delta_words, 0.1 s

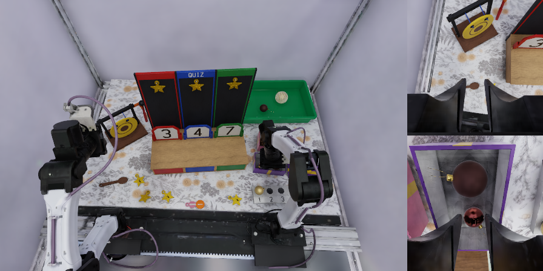R 275 966 425, 28 96 -3, -12 1 -99, 36. L -344 696 387, -9 58 81, 99 1 10, 28. Camera 999, 0 86 51, 100 -1 0

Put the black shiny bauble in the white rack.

R right 0 open 1 L right 0 tipaway 0 open 1
